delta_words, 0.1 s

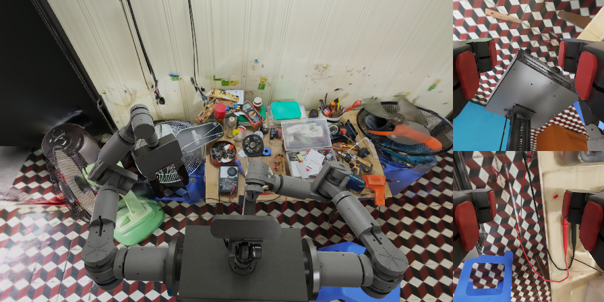R 91 1315 482, 0 97 23, 14 -23 96, 106. L -255 1160 518, 9 98 -16, 88 0 48, 106. Camera 1333, -1 85 52, 100 1 0

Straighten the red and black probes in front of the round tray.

R right 18 up 8 near 3 tipaway 2 tipright 1 L right 0 tipaway 0
